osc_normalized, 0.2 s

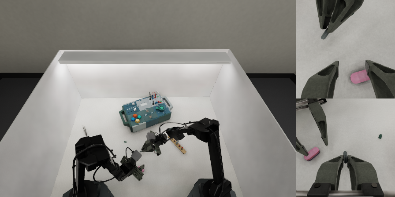R 264 34 58, -21 76 -62, 97 25 -1, 5. L 185 58 50, 50 -45 -74, -66 -75 0, 40. Camera -127 18 975, 67 -1 -74, -1 -100 1

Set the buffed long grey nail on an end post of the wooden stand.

[0.000, 0.000, 0.000, 0.000, 0.000, 0.000, 1.00, 0.088, 0.046, 0.002, -0.070, -0.076, -0.196, 0.17]
